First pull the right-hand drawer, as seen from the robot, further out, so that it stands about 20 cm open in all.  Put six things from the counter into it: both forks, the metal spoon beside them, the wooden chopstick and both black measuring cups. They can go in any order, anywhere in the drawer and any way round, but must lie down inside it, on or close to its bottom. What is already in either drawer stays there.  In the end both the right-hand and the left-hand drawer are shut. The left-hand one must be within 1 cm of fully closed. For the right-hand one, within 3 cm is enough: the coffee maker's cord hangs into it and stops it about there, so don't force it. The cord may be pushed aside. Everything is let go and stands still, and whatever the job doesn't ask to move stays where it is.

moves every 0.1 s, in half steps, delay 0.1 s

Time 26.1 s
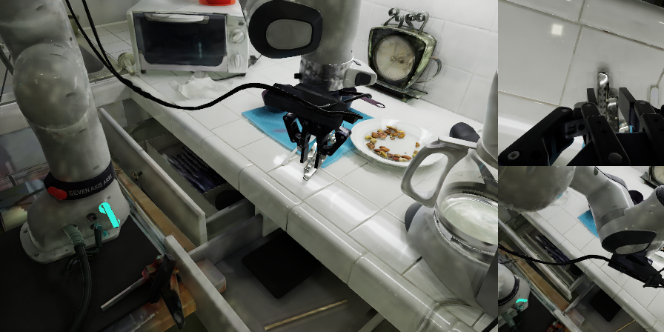C537 R535615399499600500418499557029e435486394

R500548500
R500548500
R500542500
R500528500
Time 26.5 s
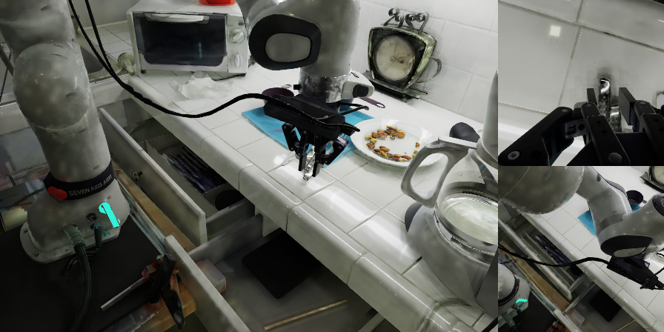C537 R534621399498600500418499557029e439487396

R502514500
R502506500501498496471
R502502500501500496471
R500502500501500496473
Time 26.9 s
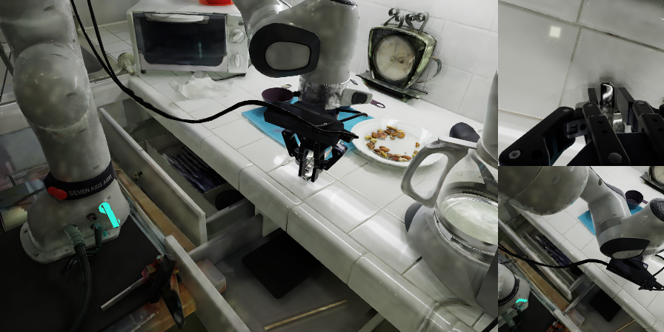C537 R535623399498600499418499557017e440487397

R500502500501500496483
R500502500501500496485
R500502500501500496485
R500492498501500496485
R500482498
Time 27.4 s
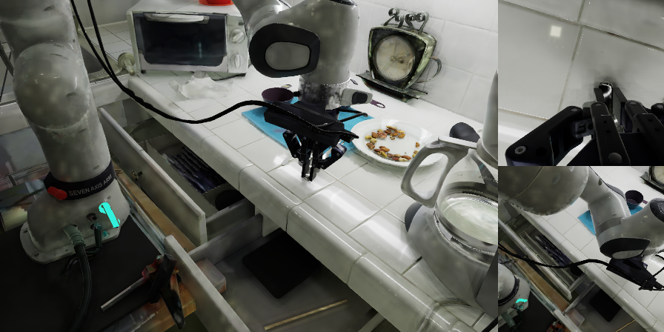C537 R535623399498600499418499557015e440487396

R501460496
R501438496
R499422496
R497414495
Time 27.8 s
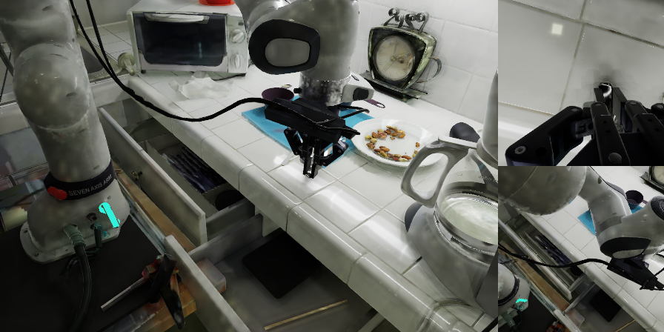C537 R536618399500600500417500557015e438487395

R495426495
R493442493
R493462493
R493478491
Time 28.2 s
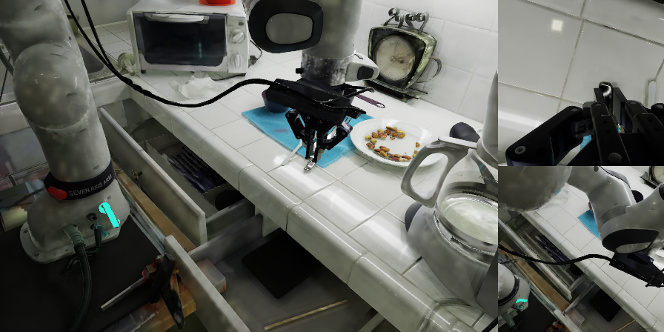C537 R536610399501600502417500555015e433486393

R495484491
R496488489495502503490
R496488489495502503490
R496488489
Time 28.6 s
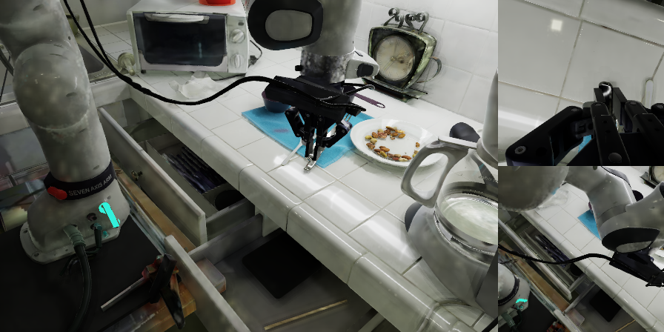C537 R536610399500600502417499555015e432486392

R498486489
R497486491
R499486492
R499486492
R499486492
R499488492
R497488491
R499488492
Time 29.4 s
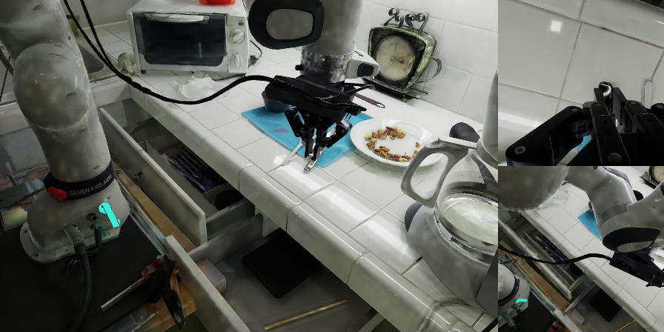C537 R535610399500600502417499555015e432486392

R497490491
R497490493
R497490493
R497490493
R499490494
R499490494
R499492496
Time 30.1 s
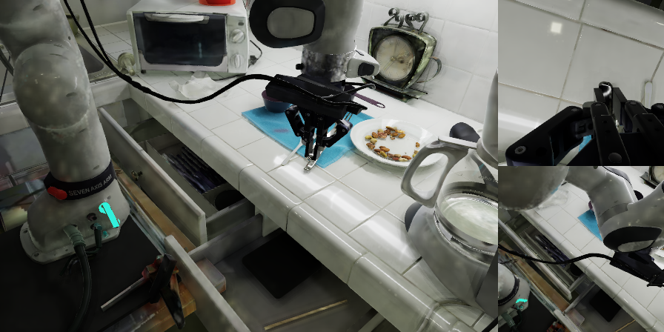C537 R535609399499600501417499555015e432486392

R499492496
R497494495
R497494495
R497494495
R497494495
R497494495
R498494498
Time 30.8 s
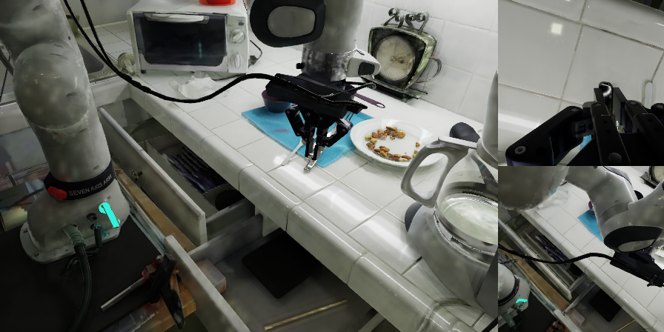C537 R535609398499600500417499556015e432486392

R498494498
hold
hold
hold
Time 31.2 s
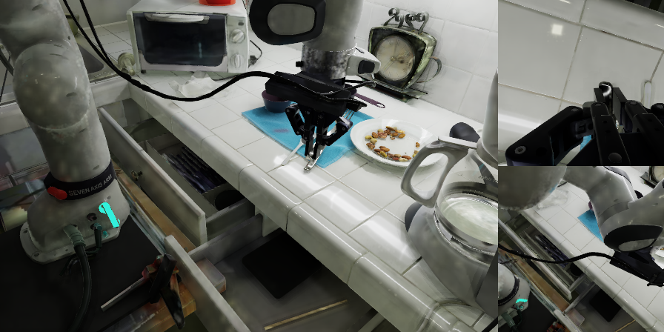C537 R535608398499600500417499556015e431485392

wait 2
R492500488500508500490
R485500479500516500490
R464498451500536498490
R441496427500552498490
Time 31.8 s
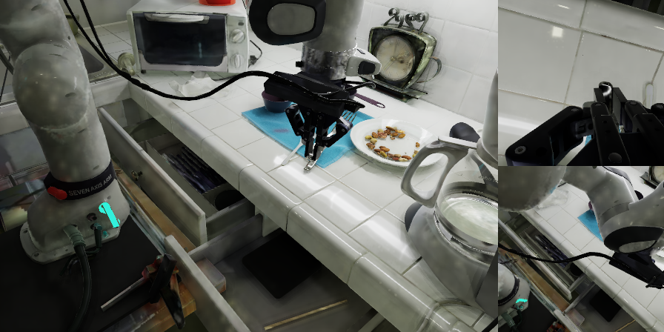C537 R535608396499600499421500561015e430485391

R414494398500572498490
R395490381502586498490
R384488373503596496490
R380488372505600495490
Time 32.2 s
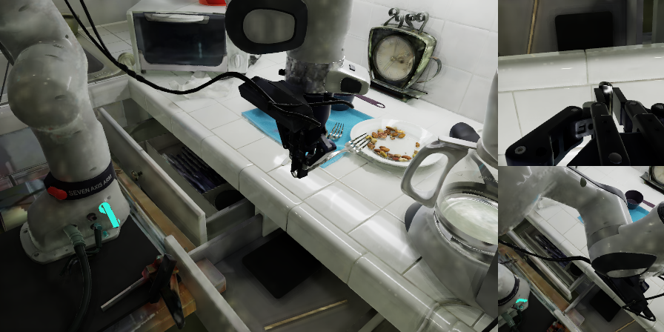C537 R522607376498600498454501589015e419485387

R381488378503598494490
R386490385503596494490
R403506404503590494490
R416524419503584496490
